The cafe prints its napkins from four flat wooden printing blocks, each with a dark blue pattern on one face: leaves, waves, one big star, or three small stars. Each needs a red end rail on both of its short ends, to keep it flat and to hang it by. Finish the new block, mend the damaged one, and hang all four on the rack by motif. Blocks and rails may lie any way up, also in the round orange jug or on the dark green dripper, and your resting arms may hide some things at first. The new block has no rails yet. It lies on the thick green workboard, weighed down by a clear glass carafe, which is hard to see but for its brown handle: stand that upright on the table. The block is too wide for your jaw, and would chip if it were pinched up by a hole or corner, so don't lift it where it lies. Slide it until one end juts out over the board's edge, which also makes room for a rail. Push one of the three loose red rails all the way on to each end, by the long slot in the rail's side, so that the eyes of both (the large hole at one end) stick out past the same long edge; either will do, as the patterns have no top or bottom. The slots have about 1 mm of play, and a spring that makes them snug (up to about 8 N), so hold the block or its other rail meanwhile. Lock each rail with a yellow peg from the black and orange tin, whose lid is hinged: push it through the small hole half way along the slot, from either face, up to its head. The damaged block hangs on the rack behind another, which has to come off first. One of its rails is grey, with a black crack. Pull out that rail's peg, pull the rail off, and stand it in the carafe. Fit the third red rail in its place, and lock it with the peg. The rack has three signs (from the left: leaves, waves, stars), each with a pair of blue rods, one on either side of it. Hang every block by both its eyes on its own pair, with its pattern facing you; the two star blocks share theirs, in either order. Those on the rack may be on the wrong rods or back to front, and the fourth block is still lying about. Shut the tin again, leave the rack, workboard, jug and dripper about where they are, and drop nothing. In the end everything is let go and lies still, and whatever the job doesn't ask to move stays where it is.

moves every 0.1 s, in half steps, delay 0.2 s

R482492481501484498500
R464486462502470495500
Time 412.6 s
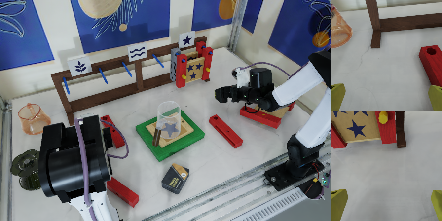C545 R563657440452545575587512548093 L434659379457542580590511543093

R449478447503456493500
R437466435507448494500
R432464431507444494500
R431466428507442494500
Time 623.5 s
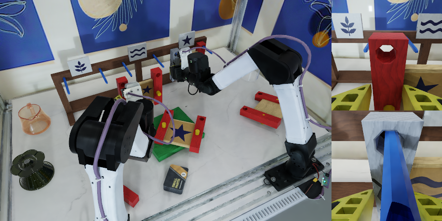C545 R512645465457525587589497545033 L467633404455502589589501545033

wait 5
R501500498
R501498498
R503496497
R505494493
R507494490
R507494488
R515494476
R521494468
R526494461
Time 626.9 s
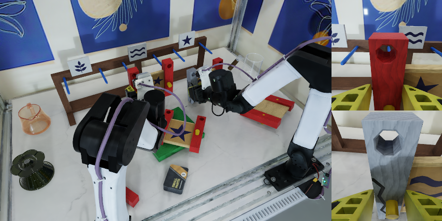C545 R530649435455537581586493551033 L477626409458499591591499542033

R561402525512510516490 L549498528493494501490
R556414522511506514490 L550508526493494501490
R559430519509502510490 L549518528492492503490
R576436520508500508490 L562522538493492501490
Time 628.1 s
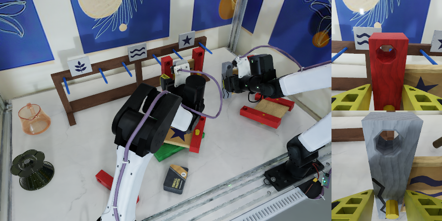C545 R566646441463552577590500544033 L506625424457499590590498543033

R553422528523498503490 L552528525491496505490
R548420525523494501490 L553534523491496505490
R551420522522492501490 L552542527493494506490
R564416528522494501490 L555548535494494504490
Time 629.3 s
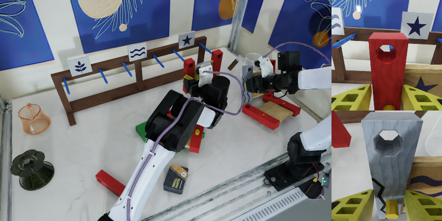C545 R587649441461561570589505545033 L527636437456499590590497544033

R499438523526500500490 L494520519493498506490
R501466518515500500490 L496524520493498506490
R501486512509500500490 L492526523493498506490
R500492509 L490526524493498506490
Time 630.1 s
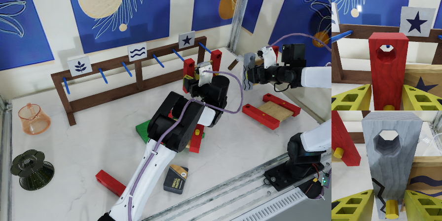C545 R586637445460550577589499546033 L527638441455499589589497545033

R502506501 L498518510493500506490
R500506500 L498518510493500506490
R500506500 L499516508493500506490
R500506500 L498514505494500504490
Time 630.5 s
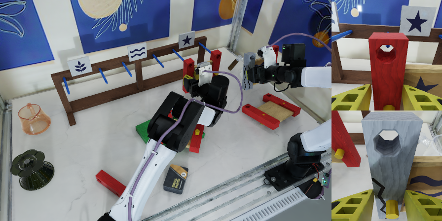C545 R586637445460549577589499546033 L527638441454500589589497546033

R502506501 L498506504
R500506500
R500504500 L504496502
L504496502
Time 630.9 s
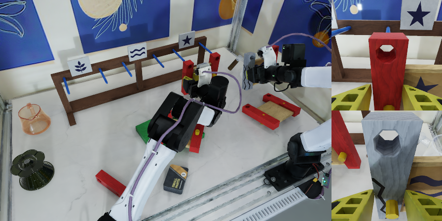C545 R586637445460549577589499547033 L526640442454502589589501546033

L502496501
hold
hold
hold
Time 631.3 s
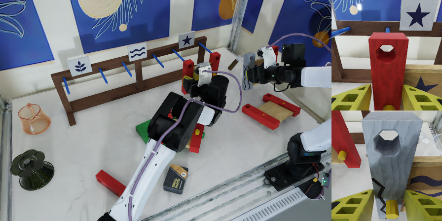C545 R586637445460549577589499547033 L526640442454501589589500546033

L498500504
L496500509
L492500514502502501490
L488502517
L490502513
L495500507
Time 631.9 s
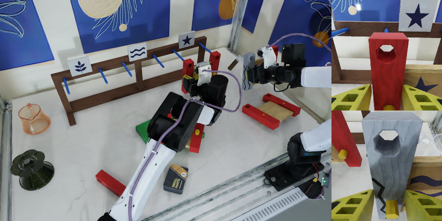C545 R586637445460549577589499547033 L526640443455501589589500545033

L501496503
L504496502
L504496502
L504496500
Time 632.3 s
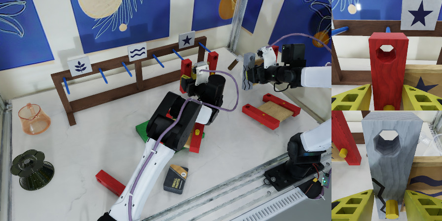C545 R586637445460549577589499547033 L524641444455501589589501545033

L503496499
hold
hold
hold
hold
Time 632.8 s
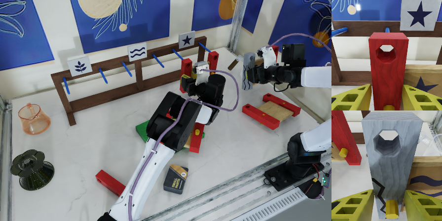C545 R586637445460549577589499547033 L524640445455501589589501545033

L500498504
L499498508
L497496512
L494496515
L490498518
L485500520
L484504517
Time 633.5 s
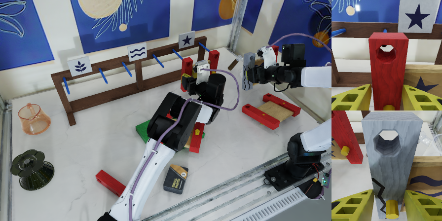C545 R586637445460549577589499547033 L525639446456500590590499544033

L483504519
L485504520
L486504518
L486504518
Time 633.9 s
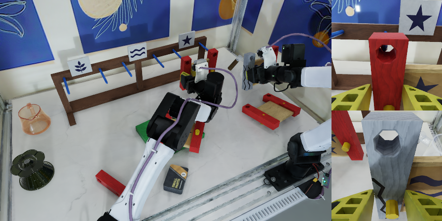C545 R586637445460549577589499547033 L524639448455499590590499545033

L485504520
L486504518
L486504518
L486504518
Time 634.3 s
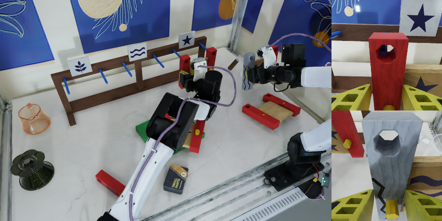C545 R586637445460549577589499547033 L523639450455499589589499545033

L488504519
L487504520
L487504520
L488504519
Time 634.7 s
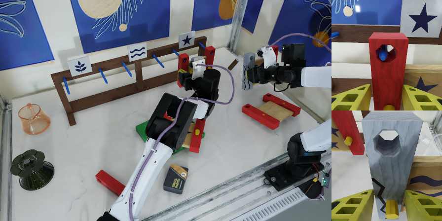C545 R586637445460549577589499547033 L522639453455499589589499545033

L488504519
L488504519
L488504517
L488504519
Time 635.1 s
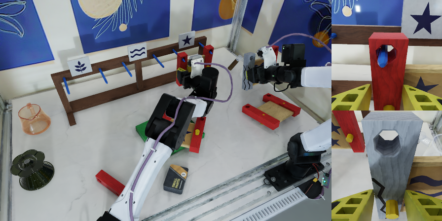C545 R586637445460549577589499547033 L520639455455499589589499545033

L488504519
L488504519
L488504519
L488504519
